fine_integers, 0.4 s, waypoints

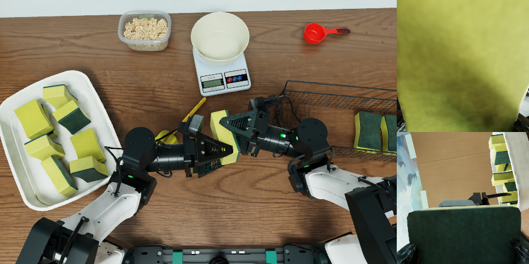R 284 -6 215, 28 96 2, -9 5 -99, 51. L 219 -7 221, 6 -100 -5, 10 -4 99, 51. Camera 17 26 915, 34 3 -94, -1 -100 -4
28402,-616,21470,-15258,2992,-1428,5109,21873,-665,22093,16140,1202,-284,5132

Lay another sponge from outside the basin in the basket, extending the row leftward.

28402,-616,21470,-15258,2992,-1428,4732,21879,-667,22153,16050,1164,-251,8207
